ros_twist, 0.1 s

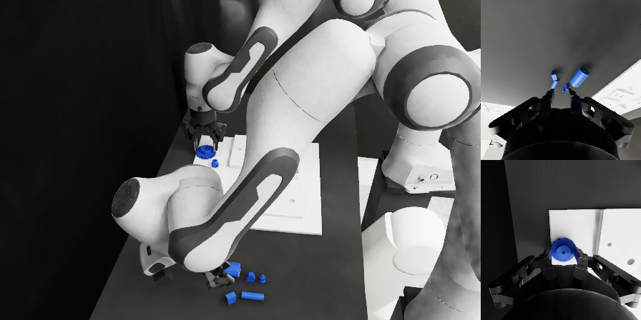R 610 -253 35, 0 0 -100, -100 -4 0, 50. L 461 242 95, -43 -25 -87, 43 -90 5, 32. Camera 345 798 880, 11 -76 -64, -99 -15 0

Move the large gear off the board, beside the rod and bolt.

right_twist: {linear: {x: 0.000, y: 0.000, z: 0.000}, angular: {x: 0.01, y: 0.02, z: 0.02}}
right_gripper: {position: 0.050}
left_twist: {linear: {x: -0.053, y: -0.048, z: -0.005}, angular: {x: 0.20, y: -0.51, z: -0.40}}
left_gripper: {position: 0.032}
